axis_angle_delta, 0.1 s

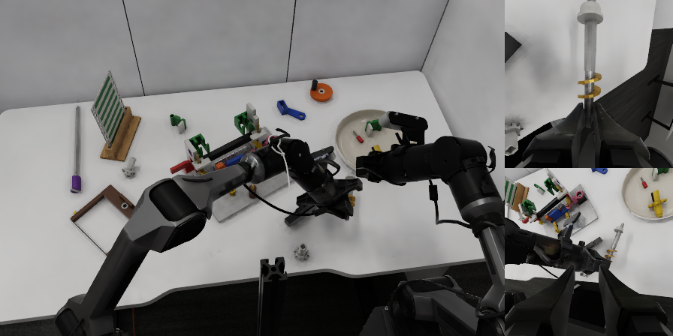R 212 -230 268, 47 36 -81, 2 -92 -39, 28. L 219 -212 111, -18 -59 -78, -14 -78 62, 10. Camera -291 43 1039, 57 -6 -82, -10 -99 0

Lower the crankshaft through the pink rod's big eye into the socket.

right position: 0.5 1.1 -0.5; rotation: 0.80 0.57 -0.21 8.4; gripper: 2.9
left position: 1.6 1.4 3.4; rotation: -0.48 0.50 0.72 8.2; gripper: 0.0
